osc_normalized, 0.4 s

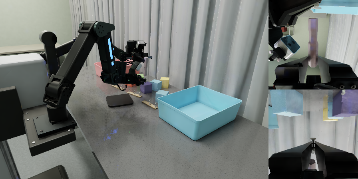R 505 -88 129, 96 -1 -26, 1 100 0, 5. L 512 -86 245, -16 -99 1, 98 -16 -6, 22. Camera -80 -836 470, 52 76 -39, 82 -57 -1

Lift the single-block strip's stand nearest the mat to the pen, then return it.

[-0.088, -0.091, -0.300, -0.010, 0.252, -0.056, 1.00, 0.000, 0.000, 0.000, 0.000, 0.000, 0.000, 1.00]
